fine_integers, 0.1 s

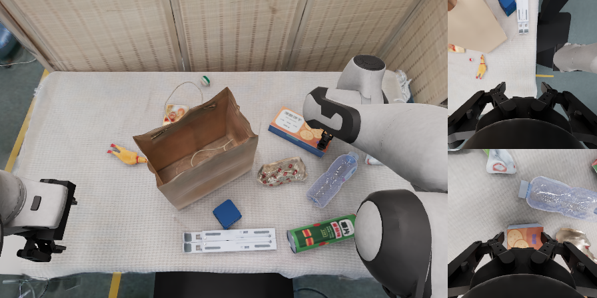R 615 -332 49, -12 -2 -99, -86 51 9, 85. L 279 320 290, -4 -1 -100, -100 -2 4, 85. Camera 216 -14 871, 39 2 -92, 4 -100 -1
61535,-33159,4863,15022,-26292,-614,8492,27891,32042,28989,22188,-21731,-263,8494

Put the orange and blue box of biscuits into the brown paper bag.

61216,-33134,5159,15145,-26295,-726,8491,27999,32011,29087,22199,-21740,-260,8494
